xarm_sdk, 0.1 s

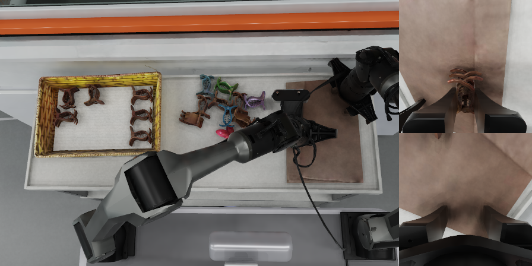R 310 -270 -60, 4 2 -100, 90 44 4, 51. L 227 -169 -42, 21 -38 -90, 16 92 -35, 19. Camera 3 0 846, 25 8 -96, -2 -100 -9
right.set_servo_cartesian([310.1, -269.5, -59.5, 177.4, 0.1, 116.3])
right.set_gripper_position(504)
left.set_servo_cartesian([227.3, -168.7, -42.3, -158.7, 14.7, 175.6])
left.set_gripper_position(187)

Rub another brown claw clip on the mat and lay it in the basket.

right.set_servo_cartesian([299.9, -272.0, -64.3, 179.7, -0.3, 117.4])
right.set_gripper_position(493)
left.set_servo_cartesian([192.8, -190.5, -37.3, -156.3, 14.9, 172.4])
left.set_gripper_position(0)
